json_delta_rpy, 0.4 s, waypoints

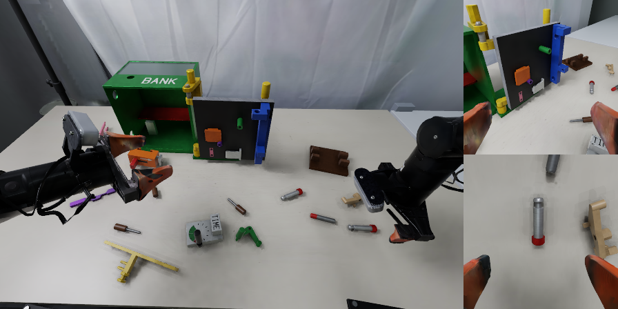R 218 -345 70, 1 -8 -100, 100 -10 2, 99. L 277 145 195, 63 -73 -26, -76 -65 -2, 99. Camera -14 -12 481, 72 0 -70, 0 -100 0

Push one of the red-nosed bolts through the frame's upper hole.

{"right": {"position": {"x": -1.6, "y": -5.7, "z": -55.2}, "rotation": {"roll": 0.9, "pitch": 0.9, "yaw": 0.2}, "grip": 0.34}, "left": {"position": {"x": 0.0, "y": -0.1, "z": 0.1}}}
